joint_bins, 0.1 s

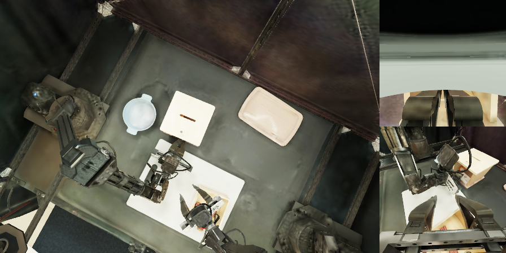R joints 23 8 38 -98 42 129, -44 -19 127, 38 79 -48, 90 -43 0, 48. L joints -15 41 14 -111 -89 33, 108 81 48, 97 3 -22, -3 100 1, 0. Camera 76 38 982, 9 4 -100, 46 -89 0

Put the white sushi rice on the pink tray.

128 128 128 128 128 128 208 133 127 130 132 131 128 0
